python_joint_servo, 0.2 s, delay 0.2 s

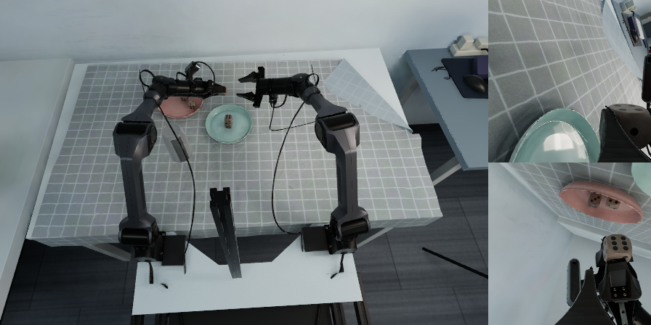R joints 11 132 -102 84 54 48, 514 -8 144, 30 89 -34, -92 18 -35, 49. L joints -4 135 -106 -74 61 44, 527 70 123, 27 -86 -44, -37 -51 77, 26. Camera -196 -7 937, 46 0 -89, -4 -100 -2
right.servo_j([0.189, 2.301, -1.779, 1.464, 0.942, 0.839])
right.gripper.move(0.049)
left.servo_j([-0.069, 2.353, -1.859, -1.290, 1.063, 0.767])
left.gripper.move(0.026)

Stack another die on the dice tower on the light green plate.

right.gripper.move(0.050)
left.servo_j([-0.075, 2.398, -1.921, -1.355, 1.107, 0.787])
left.gripper.move(0.000)
